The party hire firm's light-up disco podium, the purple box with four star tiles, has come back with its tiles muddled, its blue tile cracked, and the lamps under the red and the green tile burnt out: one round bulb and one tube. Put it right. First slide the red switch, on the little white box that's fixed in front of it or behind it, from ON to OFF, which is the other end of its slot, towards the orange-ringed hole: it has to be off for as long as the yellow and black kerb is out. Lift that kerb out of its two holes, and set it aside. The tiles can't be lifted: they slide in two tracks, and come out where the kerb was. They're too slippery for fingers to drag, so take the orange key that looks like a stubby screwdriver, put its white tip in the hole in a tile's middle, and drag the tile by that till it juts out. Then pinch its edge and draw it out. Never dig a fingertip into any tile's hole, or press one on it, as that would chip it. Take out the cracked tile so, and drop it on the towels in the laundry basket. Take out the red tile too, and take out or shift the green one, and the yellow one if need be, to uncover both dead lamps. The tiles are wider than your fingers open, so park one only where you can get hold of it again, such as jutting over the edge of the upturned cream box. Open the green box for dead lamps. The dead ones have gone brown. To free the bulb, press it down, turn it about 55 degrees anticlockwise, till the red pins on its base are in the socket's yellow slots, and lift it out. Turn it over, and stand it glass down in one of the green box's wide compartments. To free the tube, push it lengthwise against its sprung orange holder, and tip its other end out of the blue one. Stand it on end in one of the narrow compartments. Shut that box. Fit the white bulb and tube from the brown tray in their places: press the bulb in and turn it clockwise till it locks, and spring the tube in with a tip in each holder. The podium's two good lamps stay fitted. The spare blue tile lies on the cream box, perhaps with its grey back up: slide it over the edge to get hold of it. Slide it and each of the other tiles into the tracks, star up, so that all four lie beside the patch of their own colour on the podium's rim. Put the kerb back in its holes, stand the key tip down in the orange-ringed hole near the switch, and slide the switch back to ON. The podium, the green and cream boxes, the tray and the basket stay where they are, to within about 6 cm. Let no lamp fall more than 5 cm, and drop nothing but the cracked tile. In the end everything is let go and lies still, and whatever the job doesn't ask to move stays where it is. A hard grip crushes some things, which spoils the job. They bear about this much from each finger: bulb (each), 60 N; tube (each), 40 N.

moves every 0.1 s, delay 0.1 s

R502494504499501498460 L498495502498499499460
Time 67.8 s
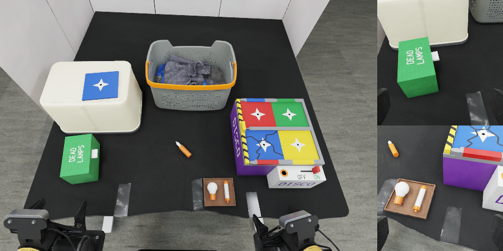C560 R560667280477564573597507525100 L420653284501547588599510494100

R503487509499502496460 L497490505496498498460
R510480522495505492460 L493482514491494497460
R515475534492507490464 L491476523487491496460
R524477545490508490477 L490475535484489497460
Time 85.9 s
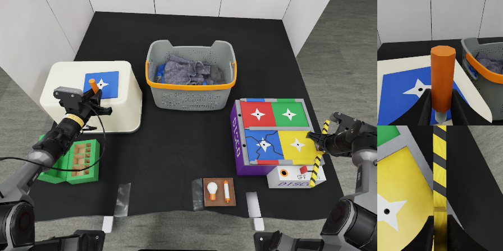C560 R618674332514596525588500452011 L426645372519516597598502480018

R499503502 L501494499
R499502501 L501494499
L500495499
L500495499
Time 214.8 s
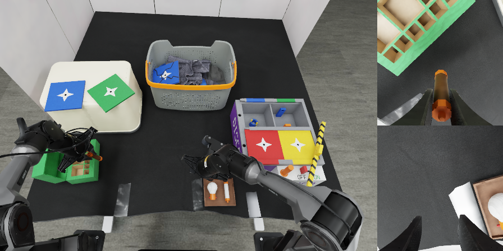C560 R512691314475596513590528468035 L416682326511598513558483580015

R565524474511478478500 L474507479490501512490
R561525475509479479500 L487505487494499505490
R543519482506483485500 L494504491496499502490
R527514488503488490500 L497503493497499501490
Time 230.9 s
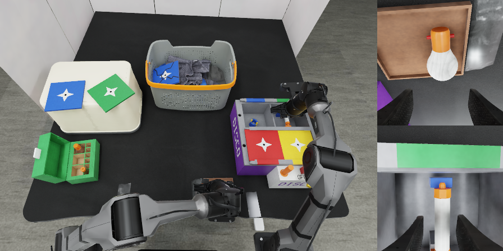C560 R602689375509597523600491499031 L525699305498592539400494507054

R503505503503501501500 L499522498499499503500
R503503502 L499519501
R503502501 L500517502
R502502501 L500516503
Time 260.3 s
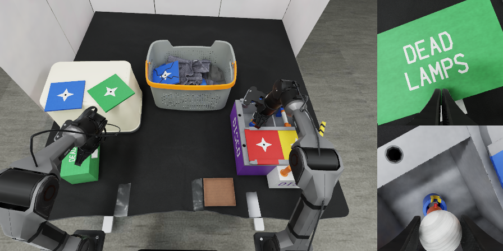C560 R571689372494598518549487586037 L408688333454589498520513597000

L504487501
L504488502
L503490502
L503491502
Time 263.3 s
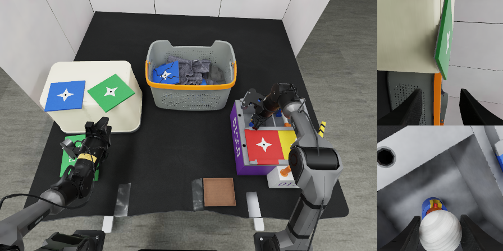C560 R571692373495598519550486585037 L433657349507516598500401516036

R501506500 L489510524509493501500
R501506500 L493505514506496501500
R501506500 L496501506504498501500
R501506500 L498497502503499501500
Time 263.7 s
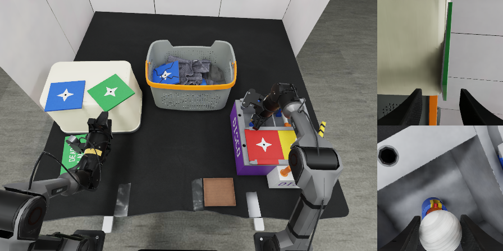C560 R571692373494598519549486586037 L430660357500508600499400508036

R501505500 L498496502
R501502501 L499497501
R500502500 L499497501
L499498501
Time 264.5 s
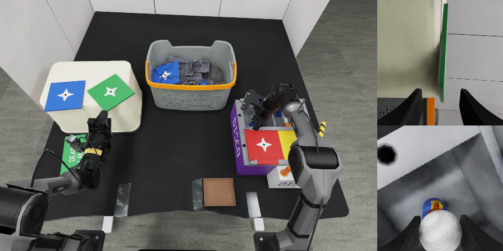C560 R571693373494598519549487586037 L430660357500506600500400506036

hold
R500504500 L499501505
R500507500 L498501510
R500508500 L498501517
R500508500 L498501522
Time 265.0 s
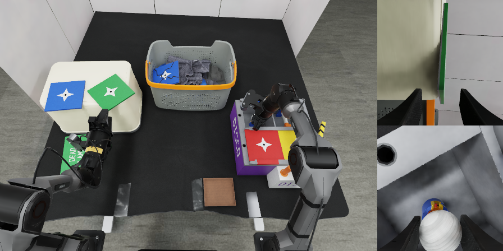C560 R571694373494598519549487586037 L430659359499505600499400505036

R500506500 L499503523499500501500
R501505500 L500505521
R500504500500504500490 L500505514
R499504500500508500490 L500505507
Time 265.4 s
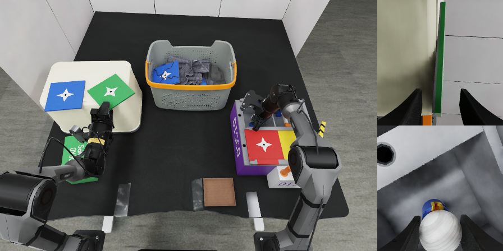C560 R571694373494598519549487586037 L430659367498504600500400504036

R500504500500519500490 L500504502
R500504500500527501490 L500504500
R501504499500532500490 L500504500
R502504499500535500490 L500503500
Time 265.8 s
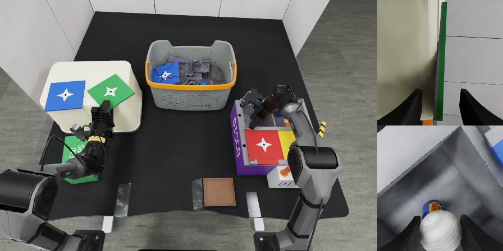C560 R571695373497598519567488573037 L429660368498504600500400504036

R502504499500536500490 L500503500499501501464
R502504499499537500490 L500502500499501500464
R502504499499537500490 L500501500500500500479
R501503499499537500490 L500502499499500500494
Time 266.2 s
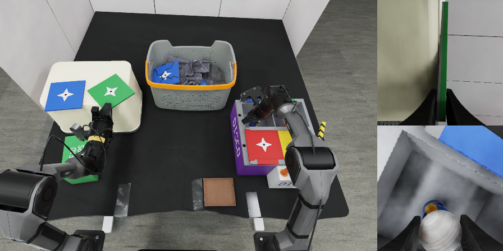C560 R571695373504598519590488541037 L430660368499505600501400505008

R501503498499534500490 L500502499499500500494
R501503498499532500490 L500502499499500500494
R501503498499524500490 L500502499
R500503498499516499490 L500502499
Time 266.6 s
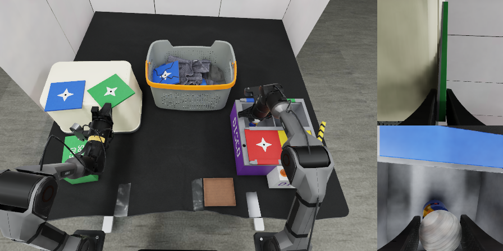C560 R572695374511598516599488504037 L430660368499505600501400505008

R500503498499508499490 L500502499
R500503499499504499490 L500502499
R499501499
R499498498
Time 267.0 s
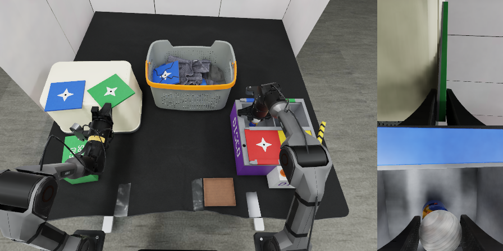C560 R572695374513598515599488496037 L430660368499505600501400505008

R499493498
R499489498
R499489498
R499489499
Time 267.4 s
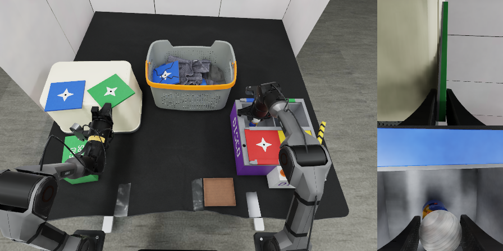C560 R572694374513598514599488496037 L430660368499505600501400505008

R499489499
R499489499
R499489499
R499489499
R499490499
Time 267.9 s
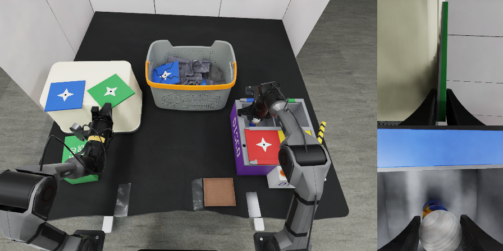C560 R572694374513598514599487496037 L430660368499505600501400505008

R499490499
R499491499
R499491499
R499492499
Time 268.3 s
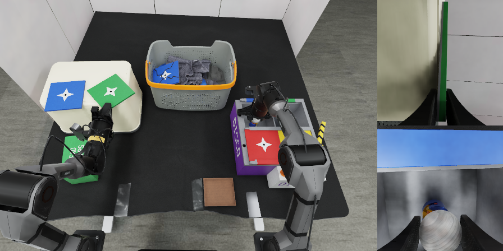C560 R572694374514598513599487496037 L430660368499505600501400505008

R499492499
R499492499
R500493500
R500494500
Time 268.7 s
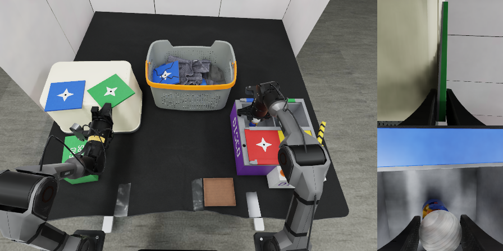C560 R572694373514598513599487495037 L430660368499505600501400505008

R500494500
R500495501
R500495501
R500495501
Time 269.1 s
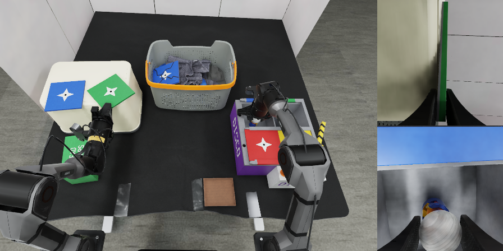C560 R572694373514598512599487494037 L430660368499505600501400505008

R500496501
R500497501
R500497502
R500498502
R500498501
R500498501
R500498501
R500498501
R500498501
R500498501
R500498501
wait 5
R500502501 L500497500
R501505501 L500493500
R501505501 L500486500
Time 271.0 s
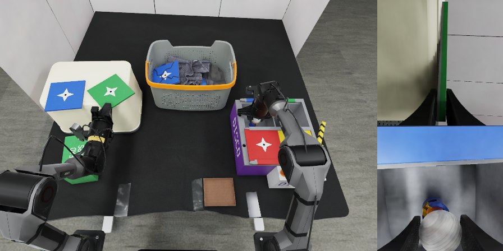C560 R572694373514598513599487494037 L430659368499505600501400505008

R501505501 L500480501
R500505501500499500518 L503479502
R500505501500500500518 L505479504503501499494
R500508501499499499511 L518469501508504499494
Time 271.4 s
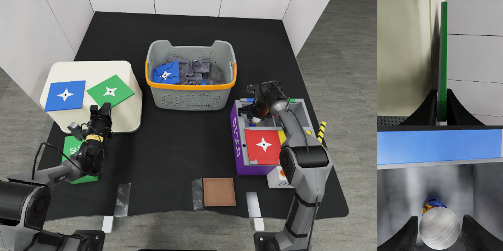C560 R572689374513598517599488492047 L430658367500509600502400509007

R500533497493497498500 L532459498511508499494
R500542495490496498500 L548444490515512499494
R500537495491497498500 L556432484519514498494
R500521497494497499500 L556420477523514496494
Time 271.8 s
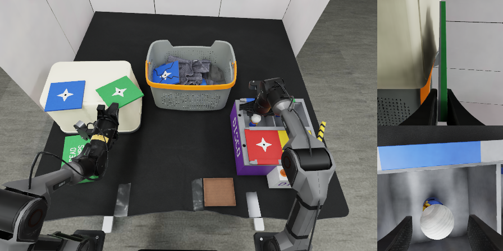C560 R572688374513598517599488491053 L441653364509508599502400508007

R500504499 L553416473524514494494
R501484500500497502500 L555423471522515494494
R503471499501496504500 L559429471520516493494
R506464492502485511500 L566450480514516495494
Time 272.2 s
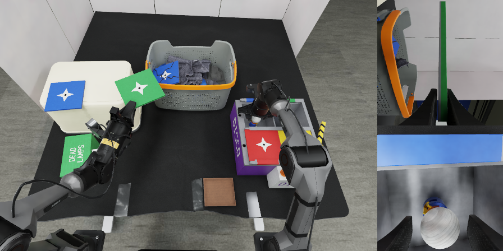C560 R572691373512598514599488496053 L460637354528494596500400494007

R508460484503476519500 L569468488510515496494
R509460479507468523500 L567489501505512499494
R506463476511465525500 L564506510502510500494
R503463475517464523500 L561513516501508501494
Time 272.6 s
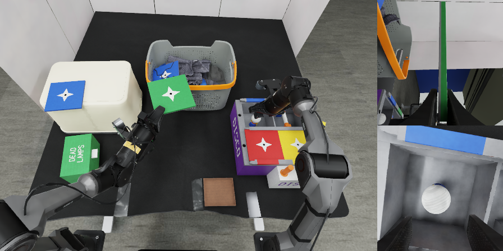C560 R573679368488597519597508521053 L484638350546496589501400495007

R501461476523466523500 L561514519502507500494
R501460477530470520500 L561512522504506498494
R502460479535474518500 L562510524505505497494
R505464483536481514500 L559511523506504496494
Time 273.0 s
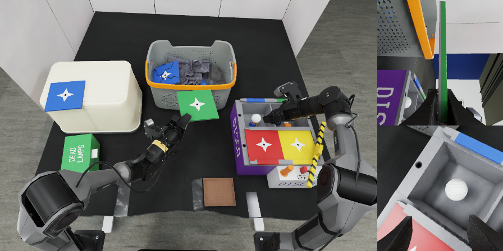C560 R574667360455583533579520558053 L504655354554507584509400503007

R508468487536486511500 L556512523506503496494
R507479492526492507500 L548508517506502495494
R505487497518496504500 L542504512506501495494
R502492499509499503500 L534494509508499494494
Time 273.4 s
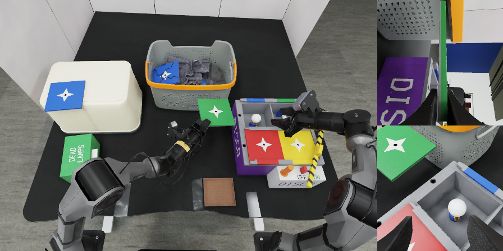C560 R576659356441563550568505573053 L521672358557513581514401506007

R500494500505500502500 L528487508509499492494
R501494500 L521485508509498491494
R501494500 L516488506509499491494
R501494500 L513488503508500493494
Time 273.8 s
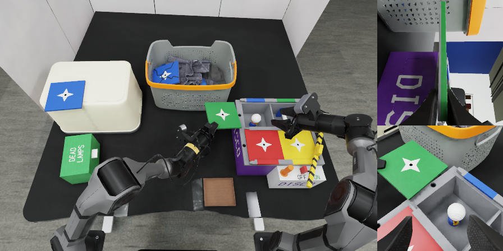C560 R576658356439560552567503574053 L528677360557512582512401506007

R501496500 L511488501507500494494
R500497500 L510487500505500495494
L509487500505501496494
L508486500504501496494
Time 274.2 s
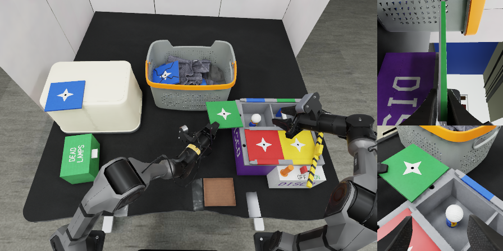C560 R576657356440559554568502574053 L529678360556508582510401503007

L508486500504501496494
L508486500504501496494
L508486500504501496494
L507487500504501496494
L506487500504501497494
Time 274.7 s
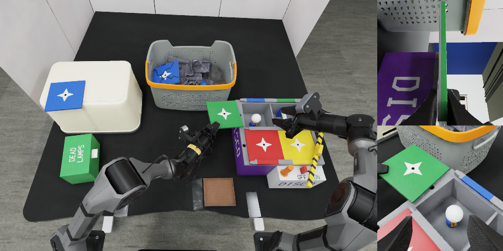C560 R576657356440559554568502574053 L530678361556507582509400502007

L506487499503501497494
L506487499503501497494
L505488499503501497494
L505489499503501498494
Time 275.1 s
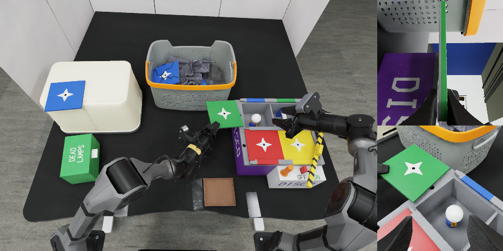C560 R576657356440559554568502574053 L530678361556507583509400502007

L505489498502501498494
L505489498503501498494
L505489498503501498494
L505489498503501498494
L505489498503501498494
L505489498503501498494
L504489498503501498494
L504489498503501498494
L505490498503502498494
L505492499504502498494
L504493499503502498494
L504492499503502498494
L504492499503502499494
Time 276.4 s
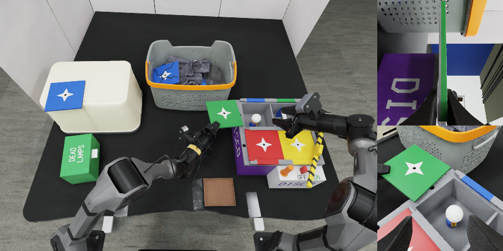C560 R576657356440559554567502574053 L530679361556506583508400502007

L504492499503502499494
L504491499503502499494
L504491499503502499494
L504491499502502499494
L504491499502502499494
L504491499503502499494
L504491499503502499494
L504491499502502499494
L504491499503502499494
L504491499503502499494
L504491499502502499494
L504491499503502499494
L504491499503502500494
L504491499503502500494
L499491499502502500494
L495491498503502499494
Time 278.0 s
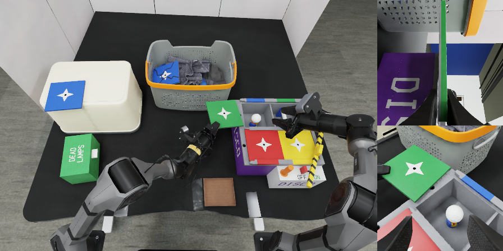C560 R576657356440559554567502574053 L530679361556505583507400501007

L489492498502502499494
L484492498
L484493499
L483495504
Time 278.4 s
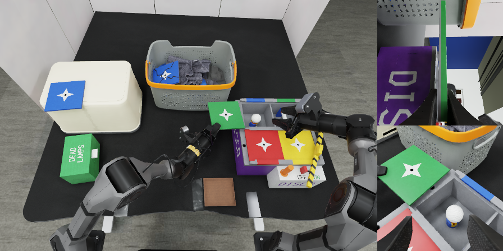C560 R576657356440559554567502574053 L530678359560504580507400499007

L486496505501497500494
L488495506501496500494
L491491505500497500494
L494486505500497499494
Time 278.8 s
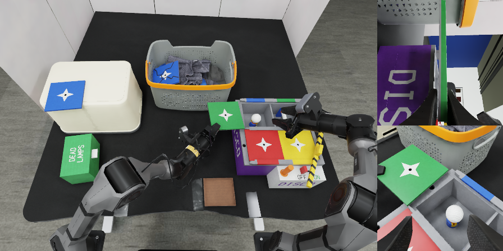C560 R576657356440559554567502574053 L530677358561504579507400499007

L497489506500497499494
L501491506501497499494
L504493506501497499494
L507496505501498498494
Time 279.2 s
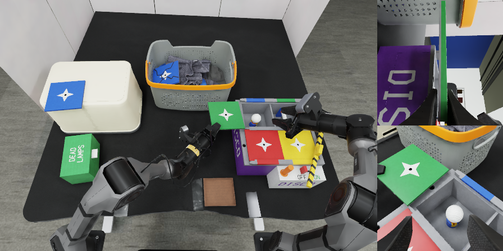C560 R576657356440559554567502574053 L530677359560505580508400500007

L506496503
L506495501
L506494499
L506494498
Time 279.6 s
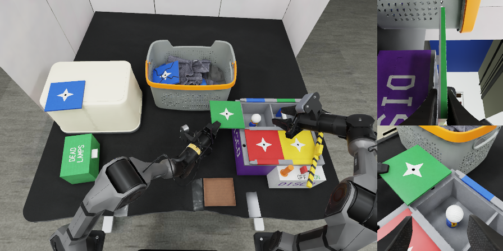C560 R576657356440559554567502574053 L531677361558504581507400500007

L506494497
L505494497
L506494497
L506494497
L506494497
L506494497
L506494496
L505494497
L505494497
L506493496502498499494
L507492496502495499494
L508491496503492499494
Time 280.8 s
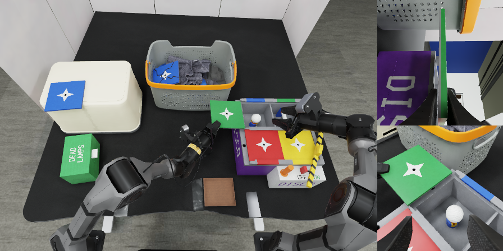C560 R576657356440559554567502574053 L531677361556504582507400500007

L509491496503491499494
L509491496503494499494
L509491496503498499494
L509491495
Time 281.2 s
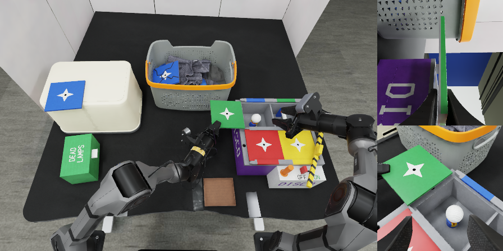C560 R576657356440559554567502574053 L530677361548503588507400500007

L509491495502502499494
L509491495
L509491494
L509491494
L509491494
L509491494
L509491494
L509491494
L509491494
L509491494
L504491495
L499491495
L496491495501500499494
L494492494501498499494
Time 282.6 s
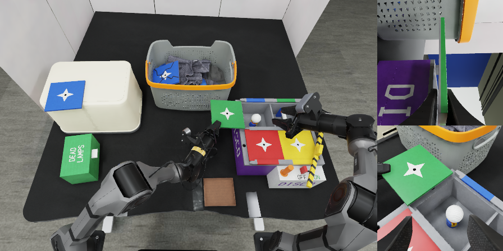C560 R576657356440559554567502574053 L531677361547503588507400499007

L493492496501494499494
L491493499501490500494
L484495506500487500494
L479495511500486499494
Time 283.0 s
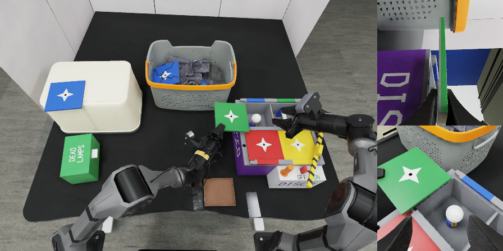C560 R576657356440559554567502574053 L533675357547502588507400498007

L480498511500489500494
L482500510500492500494
L485502508500494501494
L485502508500495501494
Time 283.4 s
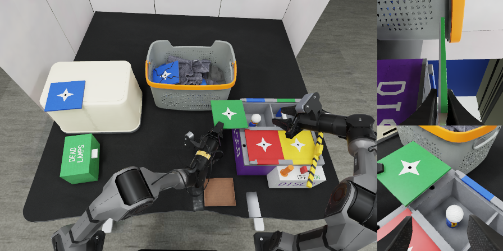C560 R576657356440559554567502574053 L532673358540501591506400498007

L486502508500495500494
L487502507500496500494
L491502505
L493503504
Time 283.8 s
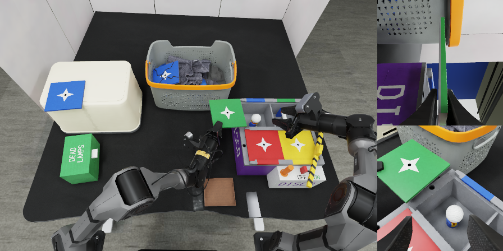C560 R576657356440559554567502574053 L530673359538500592506400498007

L495502502
L498502501
hold
hold
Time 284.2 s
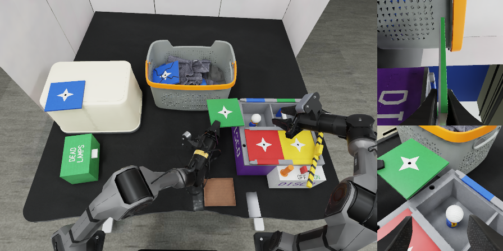C560 R576657356440559554567502574053 L529674360537501593507400498007

hold
L504501501
L507503502499499500494
L508504503
L509503503
L507503502
L506502500
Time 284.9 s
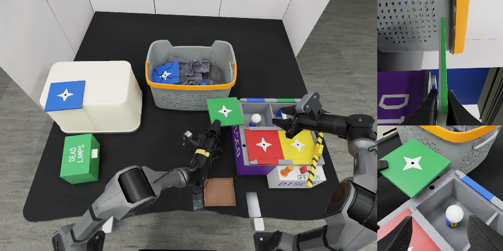C560 R576657356440559554567502574053 L529675361535501594507400498007

L505508499
L506514499
L506516499
L505515499
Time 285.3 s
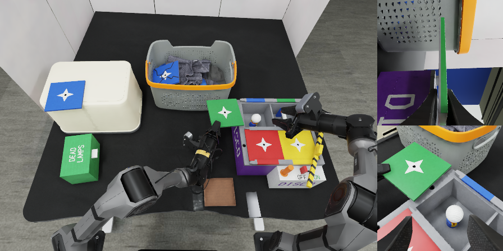C560 R576657356440559554567502574053 L530678362534502594508400499007

L505507498
L505506498
L506505495
L506505492
